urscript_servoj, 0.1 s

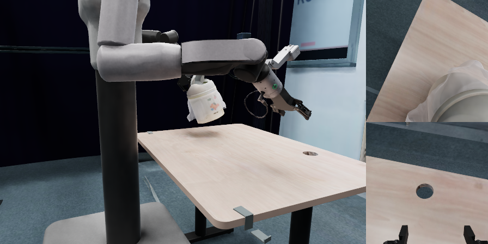R joints -11 8 23 -97 -11 29 41, 458 -328 161, 78 20 -59, 24 -97 -1, 70. L joints -20 58 49 -122 -126 8 67, 349 191 189, 33 -13 -93, 40 -88 26, 9. Camera -142 -906 290, 38 91 -20, 92 -38 0
servoj([-0.1872, 0.1449, 0.4047, -1.6995, -0.1890, 0.4974, 0.7133]) # right
rq_move(0) # right
servoj([-0.3548, 1.0179, 0.8623, -2.1228, -2.2011, 0.1471, 1.1744]) # left
rq_move(223) # left

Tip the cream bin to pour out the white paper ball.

servoj([-0.3795, 0.9958, 0.9008, -2.0811, -2.0361, 0.1913, 1.1147]) # left
rq_move(255) # left
